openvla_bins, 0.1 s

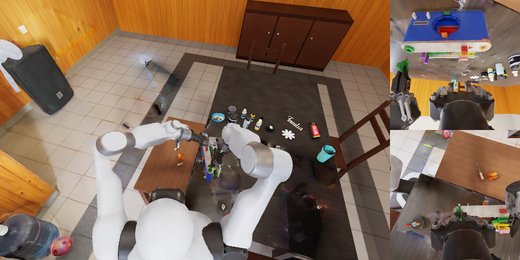R 94 205 1097, -28 63 73, -10 -77 63, 7. L 125 82 1166, 85 27 46, -10 -76 65, 28. Camera 1162, 2 -63 -77

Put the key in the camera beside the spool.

127 129 129 128 128 128 0 128 128 128 128 128 128 84
